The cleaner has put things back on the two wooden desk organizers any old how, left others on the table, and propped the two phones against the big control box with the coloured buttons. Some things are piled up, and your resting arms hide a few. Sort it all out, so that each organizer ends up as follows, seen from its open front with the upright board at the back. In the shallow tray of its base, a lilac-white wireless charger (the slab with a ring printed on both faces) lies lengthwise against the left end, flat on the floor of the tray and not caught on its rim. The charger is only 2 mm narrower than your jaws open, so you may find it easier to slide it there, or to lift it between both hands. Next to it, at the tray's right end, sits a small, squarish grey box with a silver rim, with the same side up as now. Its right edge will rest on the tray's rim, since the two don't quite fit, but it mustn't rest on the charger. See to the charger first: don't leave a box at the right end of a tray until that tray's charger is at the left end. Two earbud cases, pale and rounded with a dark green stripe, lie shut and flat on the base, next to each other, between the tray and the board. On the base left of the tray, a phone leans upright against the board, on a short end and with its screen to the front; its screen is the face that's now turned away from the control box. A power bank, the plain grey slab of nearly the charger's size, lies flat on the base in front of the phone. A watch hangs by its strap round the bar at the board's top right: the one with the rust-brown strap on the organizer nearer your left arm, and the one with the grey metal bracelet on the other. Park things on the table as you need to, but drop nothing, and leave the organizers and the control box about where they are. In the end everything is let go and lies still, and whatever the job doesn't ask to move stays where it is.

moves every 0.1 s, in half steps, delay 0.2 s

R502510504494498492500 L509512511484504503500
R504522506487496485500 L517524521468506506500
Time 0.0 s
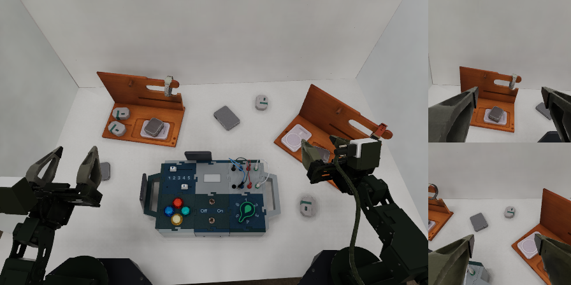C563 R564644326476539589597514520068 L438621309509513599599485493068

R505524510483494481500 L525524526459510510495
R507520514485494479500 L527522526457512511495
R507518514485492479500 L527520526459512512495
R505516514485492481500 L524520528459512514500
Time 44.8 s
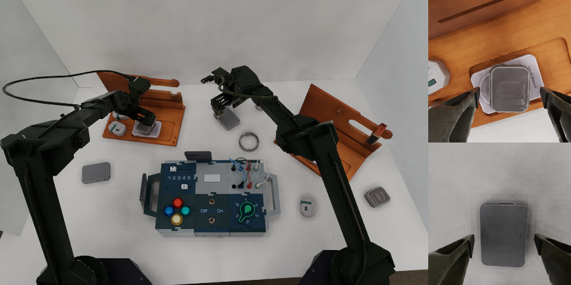C563 R512710389484598508578507562068 L440705374511596525590500457065

R505548480492502496500 L502510498
R505548482492502496500 L504510500
R505548482492500496500 L502512500
R505546480492500496500 L504512498
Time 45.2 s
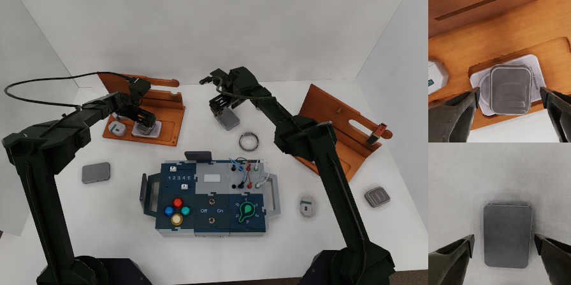C563 R512711389485598508578507562068 L440707374511596525591500458065

R505540482494500496500 L504510500
R503540482494500494500 L504510500
R503538482494502494500 L502510500
R505538482494502494500 L504506500
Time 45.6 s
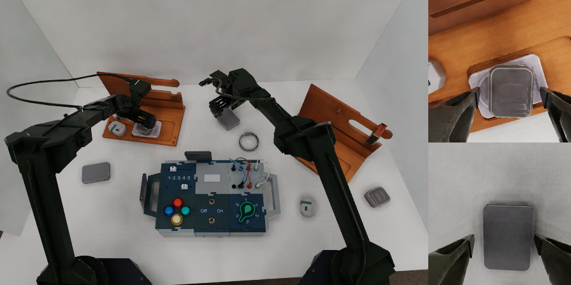C563 R512712388486599509578506563068 L440709374511596525591500458065

R505528486496500496500
R505528488
R507524488
R505522490
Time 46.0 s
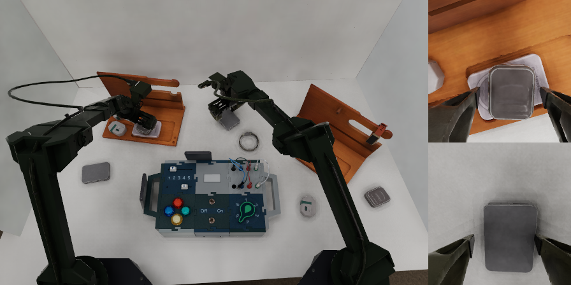C563 R511714387487599508578505562068 L440710374511596525591500458065

R505520490
R504520492
R505520490
R502508492
R502498492494500500500
R500488494494500502500
R500478498
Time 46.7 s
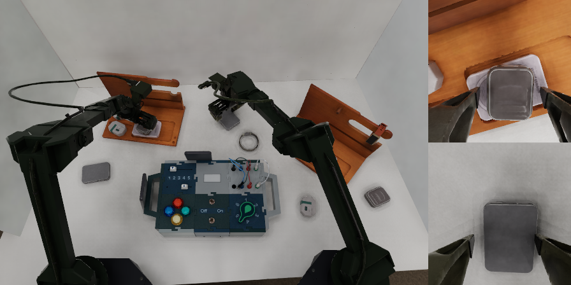C563 R512714387488599508578505562068 L440710374512596525591500458065

R500470506498500504500
R499462510
R501468514
R503476514
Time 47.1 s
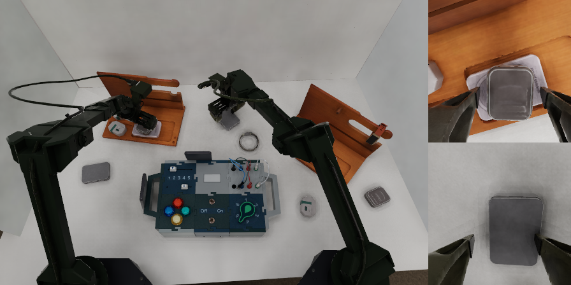C563 R511713385487599504578508562068 L440710374512596525591500458065

R503486514
R503494514
R503494514
R505496512
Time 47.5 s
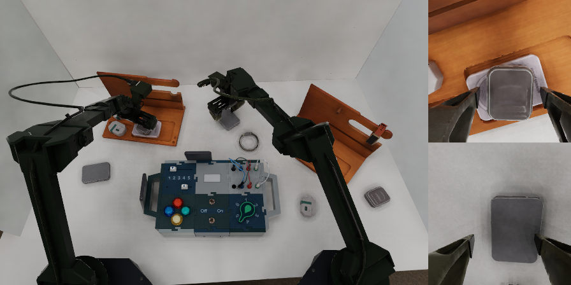C563 R511712385487599503578508562068 L440710374512596525591500458065

R506498508
R506498508
R506500506
R504498506
